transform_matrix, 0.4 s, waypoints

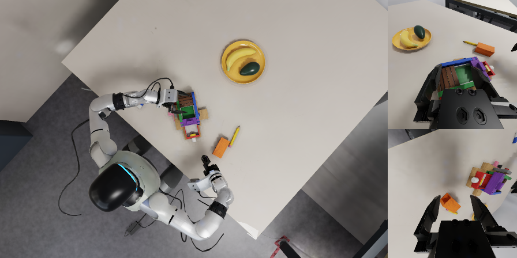R 238 -172 85, 14 48 -87, 25 83 50, 66. L 350 67 120, 55 -72 -43, -79 -62 1, 64. Camera 266 -65 1327, 3 3 -100, 71 -70 0
right matrix: -0.960 0.245 0.135 0.238 0.280 0.830 0.482 -0.172 0.006 0.500 -0.866 0.085; gripper: 0.066
left matrix: 0.269 -0.787 0.555 0.350 -0.330 -0.616 -0.715 0.067 0.905 0.009 -0.425 0.120; gripper: 0.064

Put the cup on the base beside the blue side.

right matrix: -0.986 0.012 0.167 0.261 0.062 0.954 0.293 -0.193 -0.155 0.299 -0.941 0.087; gripper: 0.067
left matrix: 0.267 -0.789 0.553 0.350 -0.330 -0.614 -0.717 0.066 0.906 0.009 -0.424 0.120; gripper: 0.063
